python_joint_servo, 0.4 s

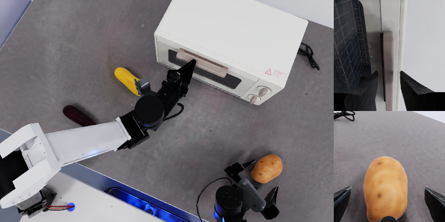R joints 33 97 18 43 56 32, 320 -264 39, 82 -45 -37, -47 -88 1, 94. L joints -33 115 59 56 -21 -89, 490 46 185, 97 -22 -1, 1 -1 100, 29. Camera 231 1 759, 21 10 -97, 40 -92 -1
right.servo_j([0.573, 1.692, 0.314, 0.758, 0.973, 0.564])
right.gripper.move(0.094)
left.servo_j([-0.578, 2.007, 1.036, 0.984, -0.372, -1.556])
left.gripper.move(0.029)

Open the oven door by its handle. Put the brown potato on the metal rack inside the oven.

right.servo_j([0.548, 1.797, 0.294, 0.949, 0.938, 0.495])
right.gripper.move(0.090)
left.servo_j([-0.564, 2.038, 1.078, 0.975, -0.349, -1.558])
left.gripper.move(0.025)
